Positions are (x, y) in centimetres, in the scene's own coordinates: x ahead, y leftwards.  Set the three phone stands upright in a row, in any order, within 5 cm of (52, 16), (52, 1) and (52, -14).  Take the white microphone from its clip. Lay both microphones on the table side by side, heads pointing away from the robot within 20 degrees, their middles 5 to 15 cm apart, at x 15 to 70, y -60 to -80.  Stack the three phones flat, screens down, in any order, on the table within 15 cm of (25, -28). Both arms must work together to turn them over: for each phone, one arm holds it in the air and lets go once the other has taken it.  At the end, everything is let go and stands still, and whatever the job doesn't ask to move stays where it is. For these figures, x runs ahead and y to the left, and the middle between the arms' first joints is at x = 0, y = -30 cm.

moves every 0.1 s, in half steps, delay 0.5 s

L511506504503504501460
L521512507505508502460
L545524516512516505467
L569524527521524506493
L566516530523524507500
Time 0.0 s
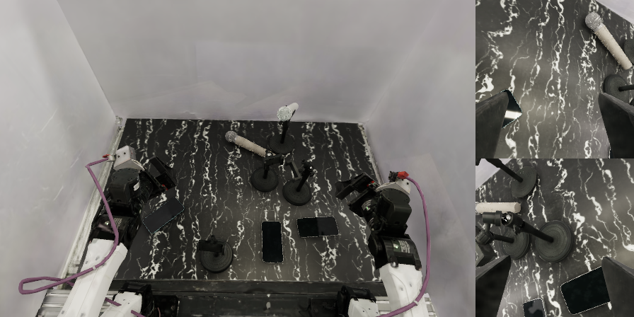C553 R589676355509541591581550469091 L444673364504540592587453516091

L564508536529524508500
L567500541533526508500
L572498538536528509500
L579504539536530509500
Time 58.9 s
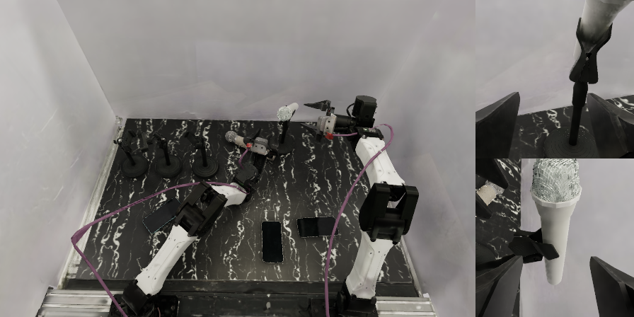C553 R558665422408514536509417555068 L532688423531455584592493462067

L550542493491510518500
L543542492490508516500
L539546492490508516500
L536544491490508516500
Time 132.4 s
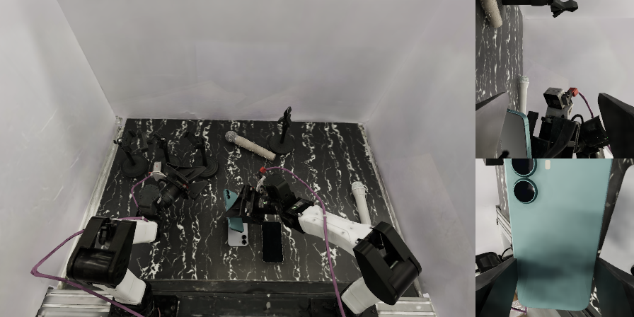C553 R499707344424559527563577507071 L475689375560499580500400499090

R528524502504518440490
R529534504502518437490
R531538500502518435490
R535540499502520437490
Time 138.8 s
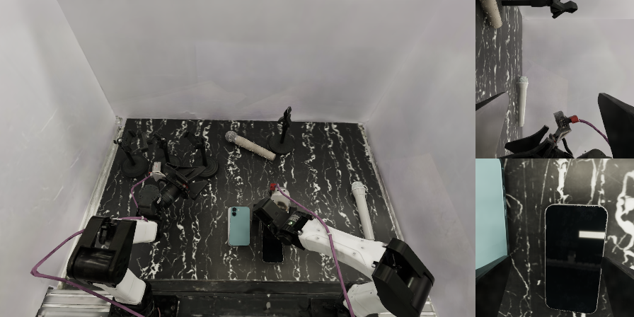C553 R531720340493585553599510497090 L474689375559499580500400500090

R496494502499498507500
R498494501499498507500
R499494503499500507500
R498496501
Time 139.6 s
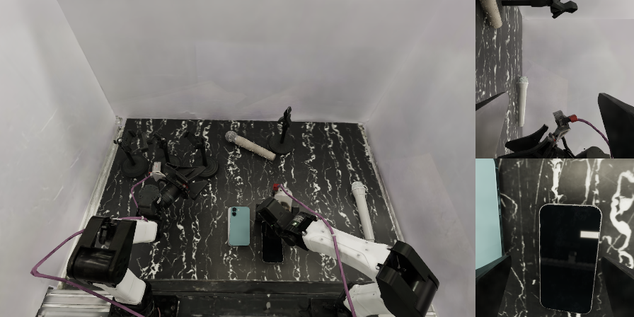C553 R532720340491584553599512498090 L474689375559499580500400500090

hold
R504510498498500496500
R505520497497500493500
R508538494492500488500
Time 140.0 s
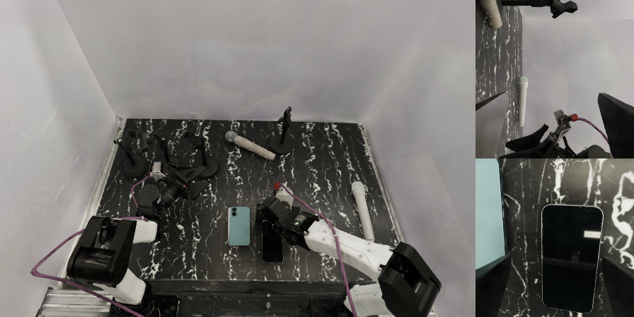C553 R532719340489584553599514498090 L474689375559499580500400500090

R512550492489500486500
R514556491487500482500
R514550491488500484500
R510536493492500488500
R509528496493500490500
R509526496494500492500
R508530494493500490500
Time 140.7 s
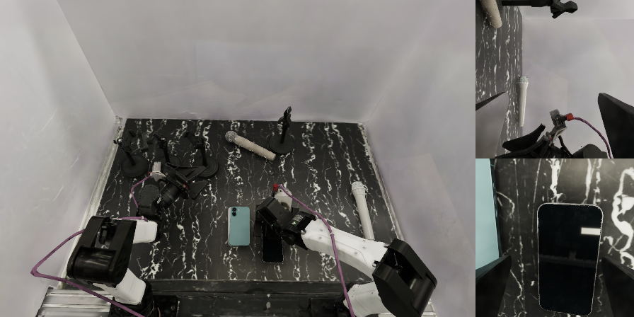C553 R532723340492586550599511497090 L474689375559499580500400500090

R510532493493500490500
R510530493492500488500
R510528493493500490500
R509522496494500492500
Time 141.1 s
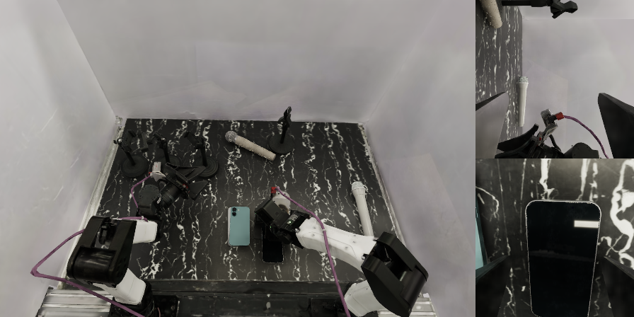C553 R533727339496588547600506497090 L474689375559499580500400500090

R507516497497500493500
R505512497497500495500
R505512497497500495500
R505512497497500495500
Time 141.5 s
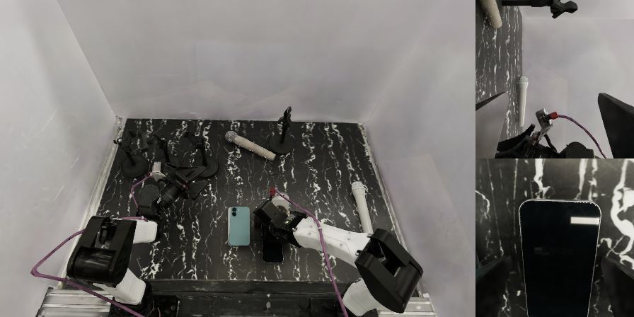C553 R534730338498590544600504497090 L474689375559499580500400500090

R507512497497500495500
R505510497497500495500
R505506497
R505506497
R505506497
R504506498
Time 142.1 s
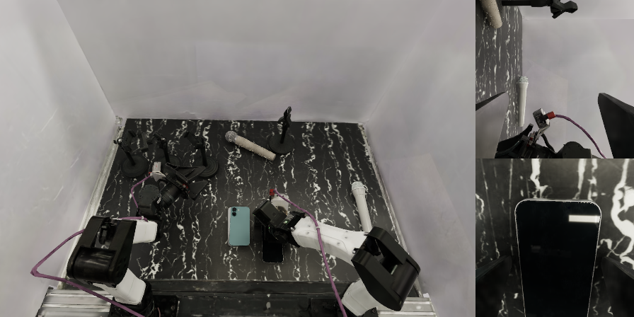C553 R534731338499590543600502497090 L474689375559499580500400500090

R504504498
R504504498
R504506498
R505506497
R504504498
R505504497
R504506498498500496460
R504504498498500496460
R501504497499500498460
R498504496498502501460
R499502498498502501460
R499502498498500501460
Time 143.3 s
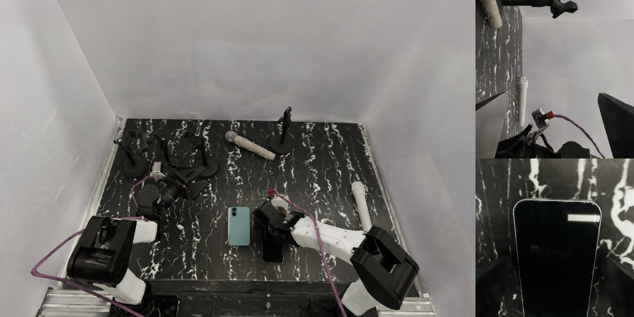C553 R535732338500590543600501497085 L474689375559499580500400500090

R496490500502500504490
R493476503506500508490
R488448508512500516490
R482418513519500524490
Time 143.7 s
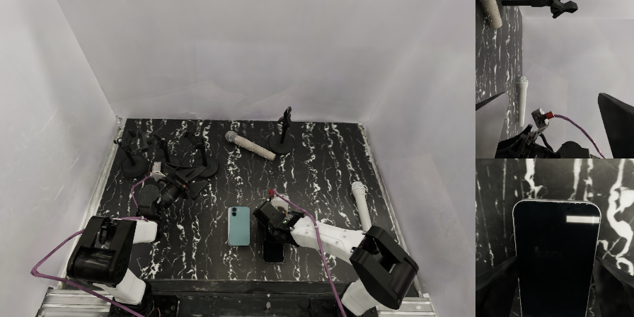C553 R535732338501590543600500498071 L474689375559499580500400500090

R478406515523500529490
R473388522526502539490
R472388525525504546490
R478416519517504539490
R478424524513506545490
R473430527512506552490
R467428529510506562490
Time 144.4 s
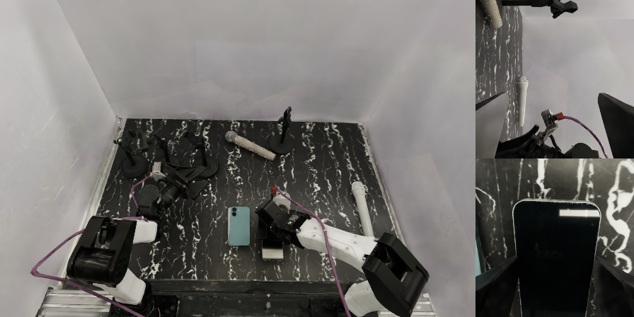C553 R534725339495587549600507498071 L474689375559499580500400500090

R462416532513506567490
R456412533515506573490
R453410532518504574490
R453414527521504574490 L506500495500504500500
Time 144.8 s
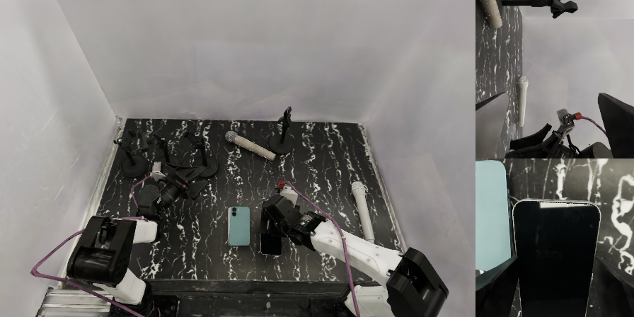C553 R532716341484583553598521496071 L474689375559499580500400500090

R453412527522502576490 L515500490500508500500
R453408527526502576490 L534500479501520502500
R456402528527502578490 L556500468501532502500
R456396528530502579490 L577500456501544502500
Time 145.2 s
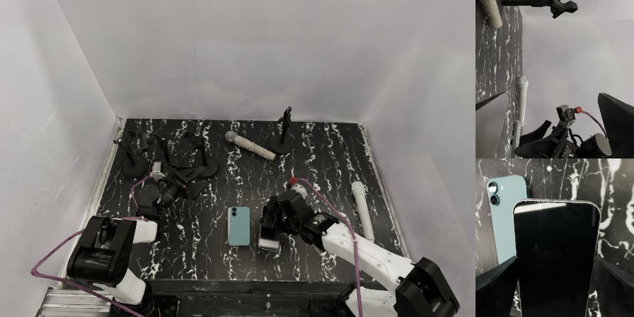C553 R531713344469578554590542490071 L474689375559499580500400500090

R457390530531502578490 L591498449501552502500
R457384530534502579490 L599490447503556501500
R459378529534500579490 L598482450506556499500
R461376530534500579490 L595482449506558499500
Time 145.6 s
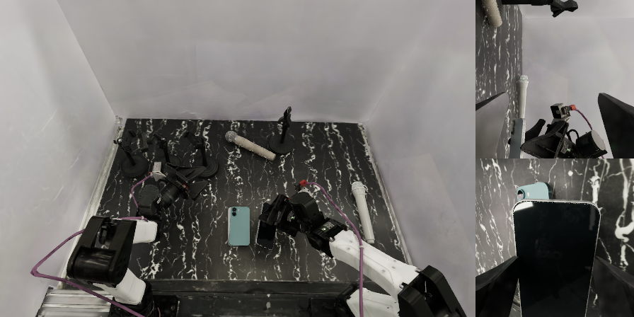C553 R529712345454568558576563486071 L475689374561500579500400500090

R465380528532500575490 L589484450506554499500
R471386523531500563490 L568484460504542500500
R476384519531500558490 L558484463506538499500
R479384517531500554490 L551486468504534500500
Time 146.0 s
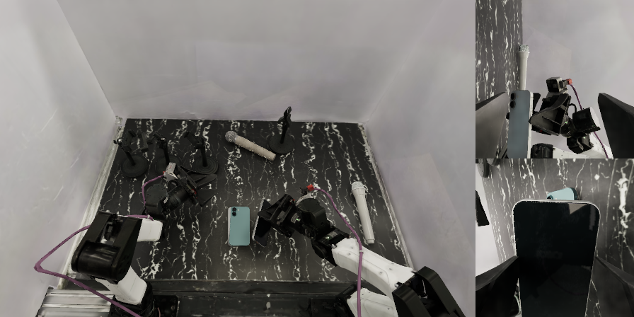C553 R527709347442552563556581485071 L486691368576502565500400502090

R482392513531498550490 L551486473504532500500
R486402509528498544490 L548488475504528500500
R489406505527496538490 L539486479506524499500
R491408504526496536490 L533488482506520499500
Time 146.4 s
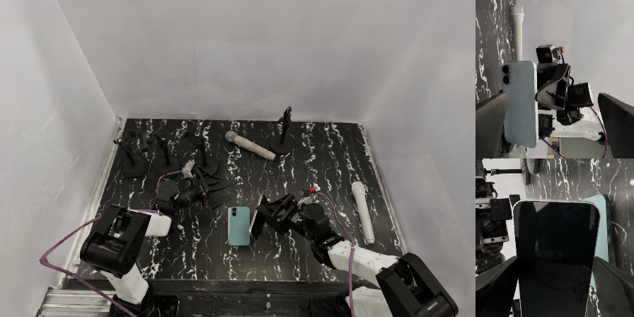C553 R523705350434535567534593485071 L497691362588501547500400502090

R490410503527496533490 L530488483506520499500
R492416502525498532490 L530486483506518499500
R494420501524498531490 L531486485506518499500
R493418499524498531490 L531486485506518499500
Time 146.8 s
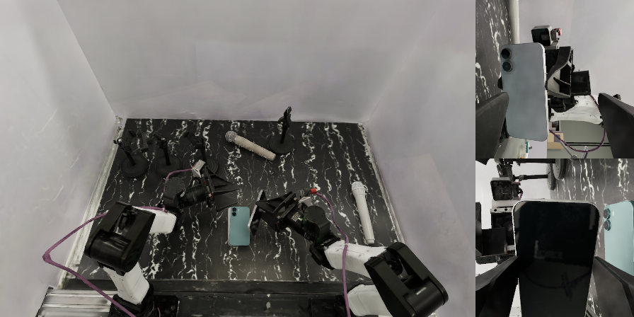C553 R522702352432523570520597487071 L503690358593501536500400502090

R495420498524496526490 L525488488504516500500
R496424495524496522490 L520488490504512500500
R495426494523496520490 L517488494504510500500
R496430495522496518490 L515488495506508499500
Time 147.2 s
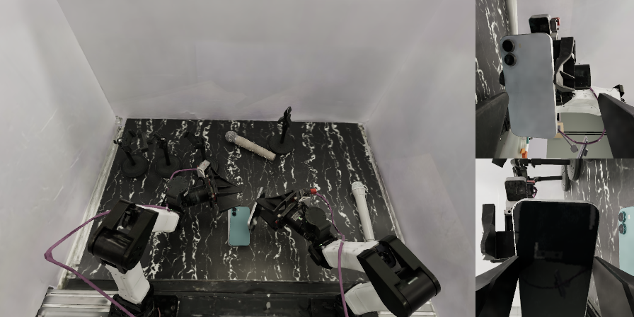C553 R521699353431517571512599489071 L505690356595501530500400502090

R497434495521496516490 L515486495506508499500
R497440495520496515490 L515486495505508497500
R497450495517498512490 L513488496505506497500
R497458495515498508490 L507494497
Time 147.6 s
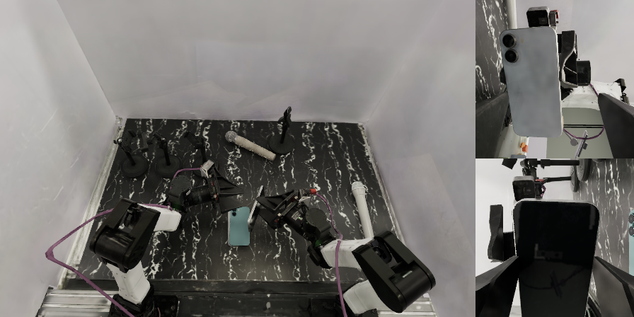C553 R521698353431512571507599490071 L507690355596501526501400502090

R498470496510498506490
R498484496505498502490
R499496498 L498496501
R500504500 L499496503
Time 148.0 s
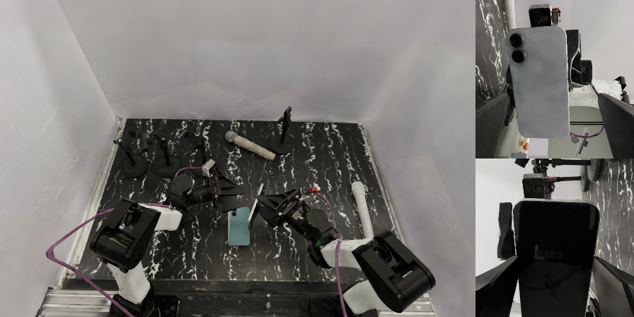C553 R520694353430507571503600494071 L509689355597500524500400501090

R501506502
R499508503
R499510503
R499510503
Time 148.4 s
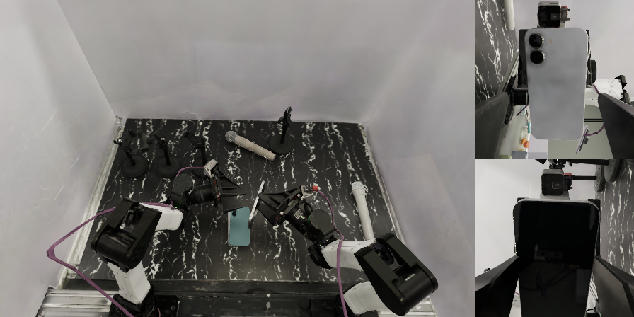C553 R520689353429499571499600500071 L509689355597500523500400500090

R499508503
R499506503
R499504503
R501500502
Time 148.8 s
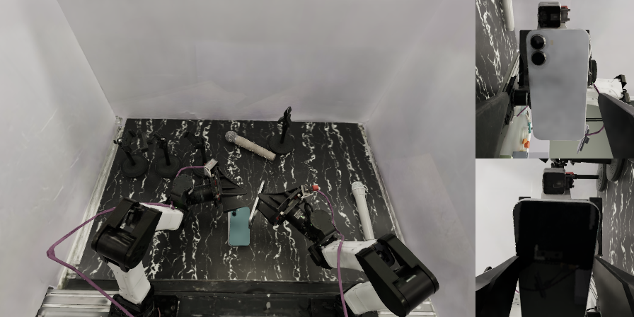C553 R520688353429499571499600500071 L509689355597500523500400499090

hold
hold
hold
hold
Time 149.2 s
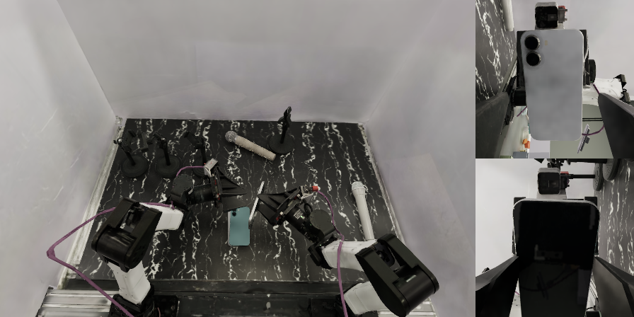C553 R520689353429501571500600498071 L509689355597499523500400499090

L507502492498502501500
L513502485
L524502471496506500500
L532502460496508500500
L532504456496508500500
L525504461496506500500
L514504473
L509506478
L507506479496500502500
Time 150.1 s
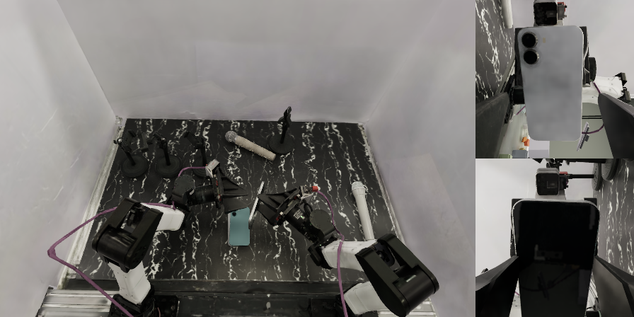C553 R520690353429501571500600498071 L511689353598499520499400500090

L508506476
L510504475498502501500
L510504475
L510504475498502501500
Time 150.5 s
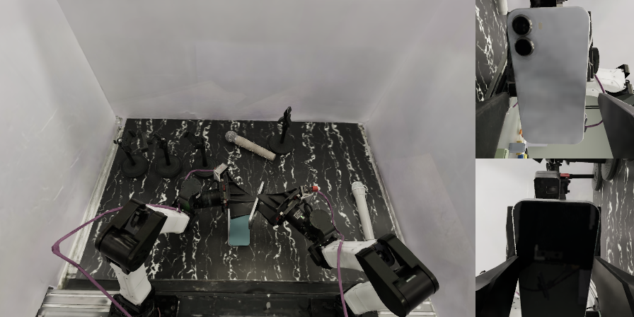C553 R520690353429501571500600498071 L516688348599499515499400501090

L504504480
L499504485
L497504488
L497504490
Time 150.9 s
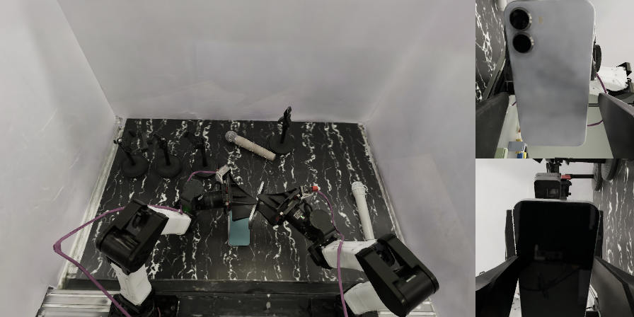C553 R520690353429501571500600498071 L517689346599499514499400501090

L497504488
L497502490
L497498495
L499490498
